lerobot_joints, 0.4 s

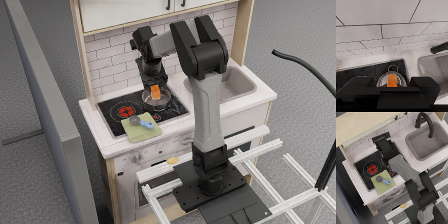R joints 1 105 66 -19 13 6, 411 -26 61, 54 -21 -82, -19 -97 12, 27. Camera -495 382 847, 66 -34 -67, -45 -90 1
{"j1.pos": 0.9, "j2.pos": 104.6, "j3.pos": 66.4, "j4.pos": -18.7, "j5.pos": 12.7, "j6.pos": 5.9, "grip.pos": 36}

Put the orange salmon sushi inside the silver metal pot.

{"j1.pos": 1.0, "j2.pos": 106.3, "j3.pos": 63.3, "j4.pos": -15.6, "j5.pos": 12.1, "j6.pos": 5.1, "grip.pos": 21}
